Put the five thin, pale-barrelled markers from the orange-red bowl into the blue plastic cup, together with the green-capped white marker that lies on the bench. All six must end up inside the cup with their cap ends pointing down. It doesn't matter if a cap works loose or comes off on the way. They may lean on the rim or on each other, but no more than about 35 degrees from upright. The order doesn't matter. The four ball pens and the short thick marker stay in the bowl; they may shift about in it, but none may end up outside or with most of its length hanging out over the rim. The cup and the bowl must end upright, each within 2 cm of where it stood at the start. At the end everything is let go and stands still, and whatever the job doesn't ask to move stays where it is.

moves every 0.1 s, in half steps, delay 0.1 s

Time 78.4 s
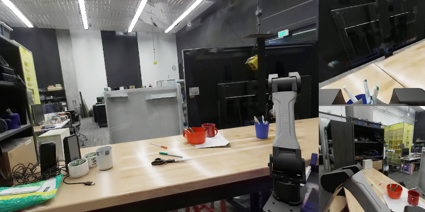C506 R660561496528508596593521471025

R455420480496492499500
R435424500491488498500
R418454520484484501500
R431498522480486504500
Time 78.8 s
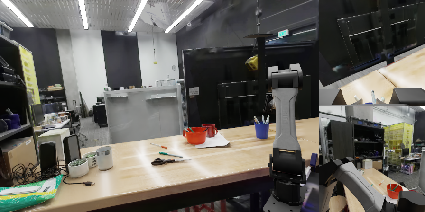C506 R656546493527506596594520473025

R422514527476484505500
R423510522476484503500
R414494527477482498500
R433482519484486496500
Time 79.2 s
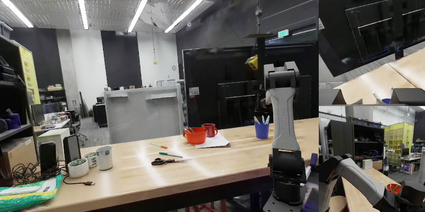C506 R645547498518516597595522478025

R424476518486486494500
R423480514484486494500
R413484517479484493500
R431486512484486494500
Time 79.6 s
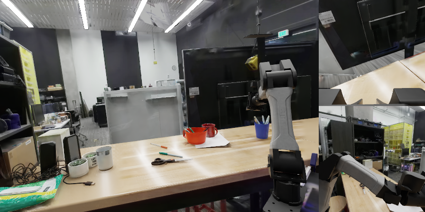C506 R634544501510522597597520486025

R427490507484486494500
R424494503481486493500
R414492504479484492500
R430490504485486492500
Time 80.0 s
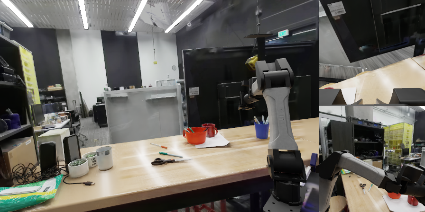C506 R623543504502529596598519492025

R423492499485484492500
R423500493481484491500
R413498494478482490500
R432494495485486490500
